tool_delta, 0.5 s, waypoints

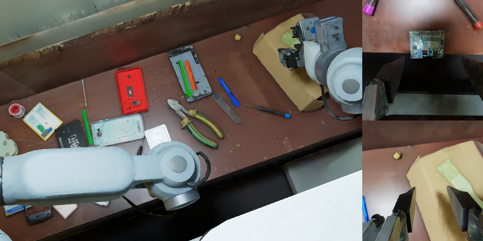R 249 907 394, -15 84 53, 96 0 27, 39. L -17 964 86, 0 100 2, 93 0 36, 68. Camera 1029, 0 97 24, 100 0 0

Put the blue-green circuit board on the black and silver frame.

R500500500500500500501 L488493500500498499500
